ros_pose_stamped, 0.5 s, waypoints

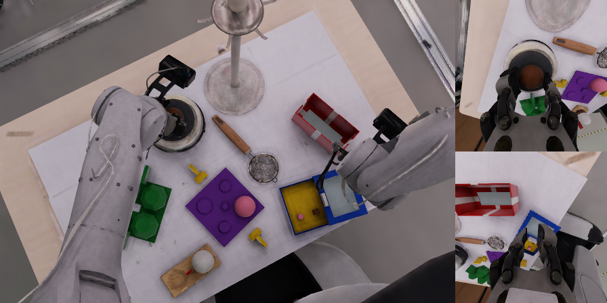R 218 -280 105, 8 -23 -97, -94 -35 0, 20. L 499 16 95, 15 -26 -95, -86 -51 0, 47. Camera 230 20 1024, 16 -8 -98, -46 -89 0
right_pose: {position: {x: 0.2181, y: -0.2798, z: 0.1047}, orientation: {x: 0.814, y: -0.568, z: 0.100, w: 0.071}}
right_gripper: {position: 0.0199}
left_pose: {position: {x: 0.4990, y: 0.0157, z: 0.0950}, orientation: {x: 0.858, y: -0.491, z: 0.130, w: 0.077}}
left_gripper: {position: 0.0471}

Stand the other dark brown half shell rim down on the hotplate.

right_pose: {position: {x: 0.2182, y: -0.2798, z: 0.1047}, orientation: {x: 0.814, y: -0.568, z: 0.100, w: 0.071}}
right_gripper: {position: 0.0197}
left_pose: {position: {x: 0.4998, y: 0.0140, z: 0.0899}, orientation: {x: 0.856, y: -0.496, z: 0.126, w: 0.076}}
left_gripper: {position: 0.0621}
